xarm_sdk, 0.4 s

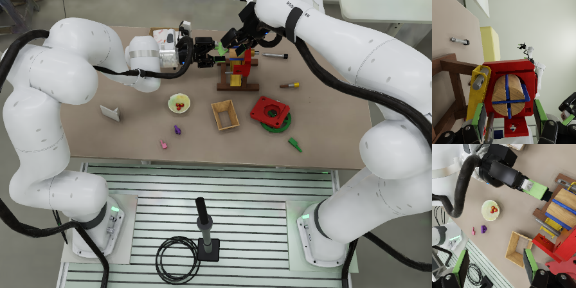R 450 -42 256, -11 57 -82, 46 -70 -55, 76. L 545 -27 139, 9 -100 3, 2 3 100, 70. Camera -204 -17 1076, 38 0 -92, 4 -100 1
right.set_servo_cartesian([449.6, -41.6, 256.3, -146.2, -10.6, 26.7])
right.set_gripper_position(740)
left.set_servo_cartesian([545.1, -26.7, 139.1, 88.6, 1.2, 4.9])
left.set_gripper_position(680)

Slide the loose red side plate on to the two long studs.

right.set_servo_cartesian([419.0, -79.4, 235.2, -155.2, -4.6, 14.9])
right.set_gripper_position(742)
left.set_servo_cartesian([542.9, -28.4, 141.8, 88.3, 1.1, 4.6])
left.set_gripper_position(676)
